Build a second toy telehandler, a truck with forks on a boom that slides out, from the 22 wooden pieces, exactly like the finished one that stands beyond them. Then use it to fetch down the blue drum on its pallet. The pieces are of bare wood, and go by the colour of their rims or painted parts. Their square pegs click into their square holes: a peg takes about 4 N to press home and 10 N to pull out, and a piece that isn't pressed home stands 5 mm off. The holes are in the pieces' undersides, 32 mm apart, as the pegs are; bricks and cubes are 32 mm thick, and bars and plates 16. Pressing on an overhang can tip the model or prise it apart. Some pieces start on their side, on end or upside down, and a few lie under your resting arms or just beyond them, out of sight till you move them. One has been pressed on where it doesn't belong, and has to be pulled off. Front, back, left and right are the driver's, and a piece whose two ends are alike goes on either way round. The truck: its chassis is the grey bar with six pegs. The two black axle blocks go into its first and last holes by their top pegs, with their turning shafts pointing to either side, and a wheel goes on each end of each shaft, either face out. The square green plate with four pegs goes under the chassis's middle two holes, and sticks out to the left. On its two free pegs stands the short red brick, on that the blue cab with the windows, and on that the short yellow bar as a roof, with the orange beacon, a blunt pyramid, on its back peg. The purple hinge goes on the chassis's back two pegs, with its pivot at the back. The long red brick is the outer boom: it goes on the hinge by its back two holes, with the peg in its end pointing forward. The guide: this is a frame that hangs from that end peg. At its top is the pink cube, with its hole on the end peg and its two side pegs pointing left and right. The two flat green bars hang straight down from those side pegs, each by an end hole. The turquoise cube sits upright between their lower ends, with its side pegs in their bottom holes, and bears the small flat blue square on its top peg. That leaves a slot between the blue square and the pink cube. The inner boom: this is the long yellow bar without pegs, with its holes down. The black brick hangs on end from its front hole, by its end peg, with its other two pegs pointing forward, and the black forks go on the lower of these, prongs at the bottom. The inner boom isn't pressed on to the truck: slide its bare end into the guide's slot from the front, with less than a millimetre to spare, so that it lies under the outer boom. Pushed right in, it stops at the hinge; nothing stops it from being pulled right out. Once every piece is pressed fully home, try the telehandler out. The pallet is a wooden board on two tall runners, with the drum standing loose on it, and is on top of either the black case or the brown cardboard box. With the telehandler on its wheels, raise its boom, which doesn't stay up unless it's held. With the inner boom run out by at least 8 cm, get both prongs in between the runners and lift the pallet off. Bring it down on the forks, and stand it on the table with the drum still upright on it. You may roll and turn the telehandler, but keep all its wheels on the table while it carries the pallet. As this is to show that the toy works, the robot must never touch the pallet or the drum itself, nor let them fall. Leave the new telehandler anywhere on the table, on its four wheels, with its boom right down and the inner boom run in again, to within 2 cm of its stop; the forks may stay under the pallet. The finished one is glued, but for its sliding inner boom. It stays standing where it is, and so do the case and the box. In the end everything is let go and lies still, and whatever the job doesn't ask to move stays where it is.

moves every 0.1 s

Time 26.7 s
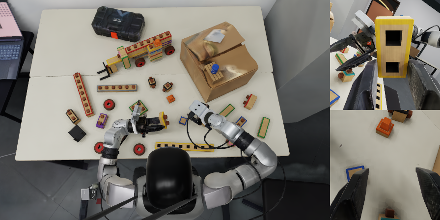C571 R520744337450566556562482576055e573699277 L494719313597475503490451413031e437733266

R472514517503519514500e483540510
R472514520503519514500e479541509
R476511520503517512500
R484506519504513509500
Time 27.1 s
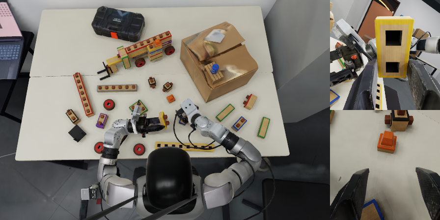C571 R510751342453558567579493562055e566712280 L494719313597475503490451413031e437733266

R487506514503510507500
R489505512503508505500
R489505510503506505500
R490504508502505504500
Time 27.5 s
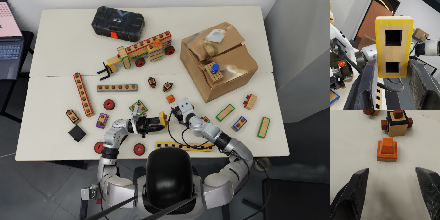C571 R507754345457554572585497553055e562717281 L494719313597475503490451413031e437733266

R491502506502504503500
R491501505502503503500
R492500505503502503500
R492501504502502503500
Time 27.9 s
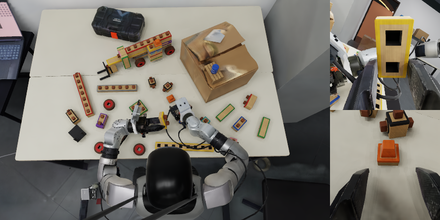C571 R505756347459553574587499549055e559720282 L494719313597475503490451413031e437733266

R491501504502502503500
R492499503502501503500
R495497501
R496496500
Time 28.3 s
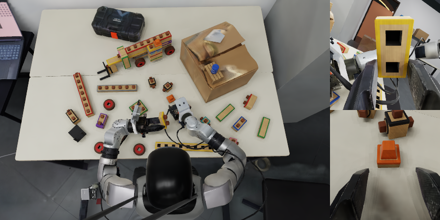C571 R504757348460552575588500547055e557721282 L494719313597475503490451413031e437733266

R495495499
R495495500
R495495499
R495496500
R496497500
